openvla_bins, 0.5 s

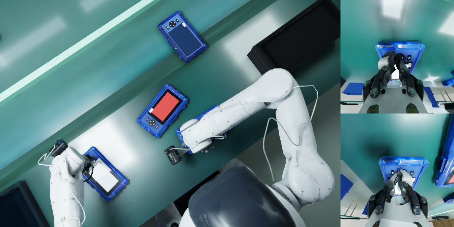R 89 108 1405, 0 14 99, -53 -84 12, 0. L -344 206 1392, 0 14 99, 68 -73 10, 0. Camera 1445, 0 -14 -99

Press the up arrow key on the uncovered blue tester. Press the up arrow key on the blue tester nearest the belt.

130 121 121 128 128 128 0 134 127 119 128 128 128 0
